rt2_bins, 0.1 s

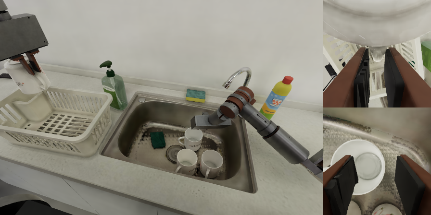R 672 -50 -40, 48 16 -86, 30 -95 -1, 35. L 480 538 291, 0 1 -100, 97 -26 0, 12. Base. Head 15 42. Camera 148 22 536, 71 18 -68, 25 -97 0

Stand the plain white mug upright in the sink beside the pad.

0 128 128 128 128 128 128 130 128 126 129 126 128 127 255 128 128 128 128 128
